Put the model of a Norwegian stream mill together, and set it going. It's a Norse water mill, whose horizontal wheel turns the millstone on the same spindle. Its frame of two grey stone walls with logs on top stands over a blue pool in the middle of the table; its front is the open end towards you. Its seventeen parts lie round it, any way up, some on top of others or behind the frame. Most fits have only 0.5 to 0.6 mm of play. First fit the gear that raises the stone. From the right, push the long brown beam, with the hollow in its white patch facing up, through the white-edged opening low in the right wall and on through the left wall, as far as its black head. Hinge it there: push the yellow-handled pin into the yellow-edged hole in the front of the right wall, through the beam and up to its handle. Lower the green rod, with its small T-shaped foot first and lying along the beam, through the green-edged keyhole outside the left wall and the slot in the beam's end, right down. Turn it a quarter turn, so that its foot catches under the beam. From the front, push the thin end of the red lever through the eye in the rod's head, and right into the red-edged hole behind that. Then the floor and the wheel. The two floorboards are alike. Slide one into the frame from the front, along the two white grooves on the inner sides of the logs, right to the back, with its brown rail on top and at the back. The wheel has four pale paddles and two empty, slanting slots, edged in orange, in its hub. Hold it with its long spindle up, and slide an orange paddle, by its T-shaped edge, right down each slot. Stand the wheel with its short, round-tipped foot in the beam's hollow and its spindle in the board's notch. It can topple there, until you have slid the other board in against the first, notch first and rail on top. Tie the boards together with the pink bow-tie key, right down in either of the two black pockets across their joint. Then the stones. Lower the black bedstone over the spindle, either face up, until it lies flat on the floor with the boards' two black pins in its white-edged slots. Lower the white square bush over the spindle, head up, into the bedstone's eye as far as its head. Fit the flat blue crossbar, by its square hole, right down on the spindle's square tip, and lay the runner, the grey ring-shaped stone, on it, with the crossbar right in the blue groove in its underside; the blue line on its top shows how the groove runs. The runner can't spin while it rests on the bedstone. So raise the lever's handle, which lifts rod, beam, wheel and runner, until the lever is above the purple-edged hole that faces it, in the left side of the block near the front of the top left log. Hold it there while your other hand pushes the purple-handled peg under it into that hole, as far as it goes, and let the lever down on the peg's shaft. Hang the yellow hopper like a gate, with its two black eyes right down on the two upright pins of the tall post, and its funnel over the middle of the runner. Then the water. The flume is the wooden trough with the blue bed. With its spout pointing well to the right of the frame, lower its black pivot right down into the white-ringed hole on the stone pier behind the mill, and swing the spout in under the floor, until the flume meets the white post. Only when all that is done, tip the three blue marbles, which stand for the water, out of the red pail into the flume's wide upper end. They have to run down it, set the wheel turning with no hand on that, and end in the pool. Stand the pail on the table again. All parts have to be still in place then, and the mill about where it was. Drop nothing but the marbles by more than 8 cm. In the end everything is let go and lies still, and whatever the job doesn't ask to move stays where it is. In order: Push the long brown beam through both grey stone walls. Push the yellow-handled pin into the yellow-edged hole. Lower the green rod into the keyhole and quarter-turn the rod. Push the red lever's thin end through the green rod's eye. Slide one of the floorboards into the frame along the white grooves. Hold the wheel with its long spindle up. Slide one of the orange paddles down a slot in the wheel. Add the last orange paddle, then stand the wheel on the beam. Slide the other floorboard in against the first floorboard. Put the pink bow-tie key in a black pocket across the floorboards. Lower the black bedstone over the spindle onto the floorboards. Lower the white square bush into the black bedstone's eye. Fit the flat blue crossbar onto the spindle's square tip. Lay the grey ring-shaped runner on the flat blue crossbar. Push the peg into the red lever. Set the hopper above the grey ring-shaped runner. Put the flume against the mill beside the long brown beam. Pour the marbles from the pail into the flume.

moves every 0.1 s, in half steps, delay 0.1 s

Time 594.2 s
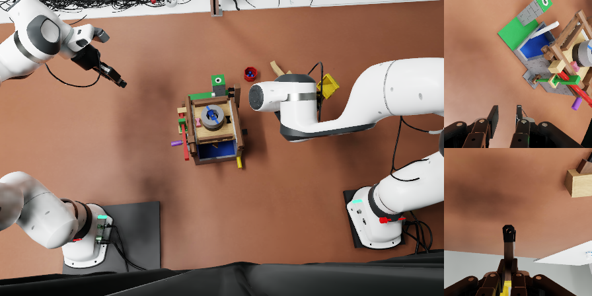C569 R583736388571560537456497590012e618624313 L411727393551584484567449446027e366623293

R436466472534540521490
R441470473531540519490
R447476475526538518490
R453482479520534514490
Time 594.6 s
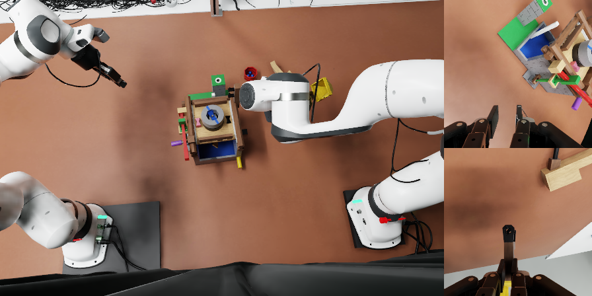C569 R574731385569563537473475593012e617624312 L411727393551584484567449446027e366623293

R469488485511524508490
R473490486509522504490
R479492485508520503490
R477492484506520502490
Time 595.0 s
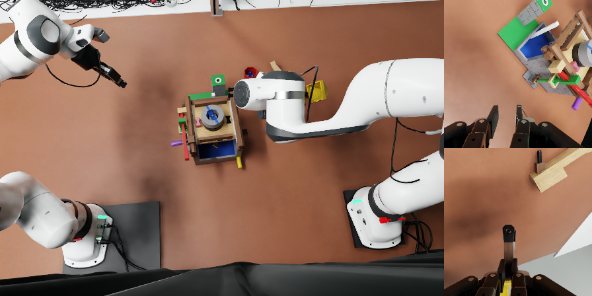C569 R569729384567565536484465592012e616625313 L411727393551584484567449446027e366623293

R477492484505520503490
R477490484505518503490
R479490485505518503490
R482490485504516501490
